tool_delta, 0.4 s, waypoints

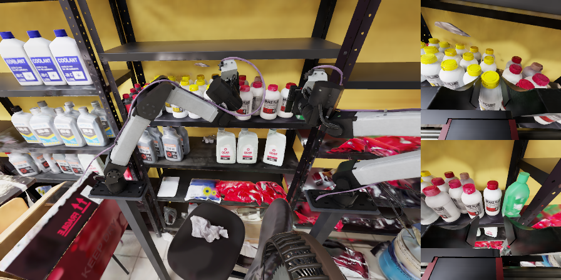R 332 310 666, 13 -2 99, 99 1 -13, 62. L 50 278 776, -15 -17 97, 98 -13 13, 47. Camera 443, -2 59 81, 100 3 0

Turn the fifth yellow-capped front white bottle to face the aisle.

R500500500500500500501 L481514498490503511517
